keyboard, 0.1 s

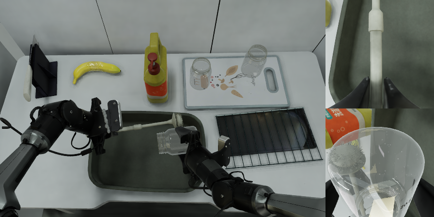R 16 731 268, -47 51 72, 6 83 -55, 77. L -179 724 305, 33 92 20, 15 16 -98, 15. Camera 869, -4 89 46, 100 5 0

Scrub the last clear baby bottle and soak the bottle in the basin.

R> x22 L> d12 w1 x15
